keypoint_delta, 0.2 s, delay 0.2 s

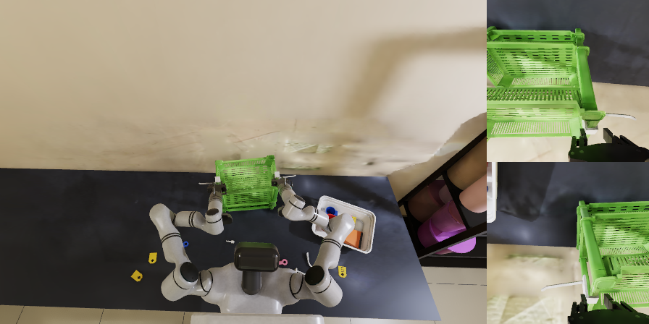R 164 1100 612, -6 68 73, -100 0 -7, 35. L -135 1098 583, -6 61 79, -100 2 -9, 34. Camera 1422, -1 84 54, 100 1 0

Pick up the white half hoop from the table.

R537482491505500501496500500 L500500500496500500505500500
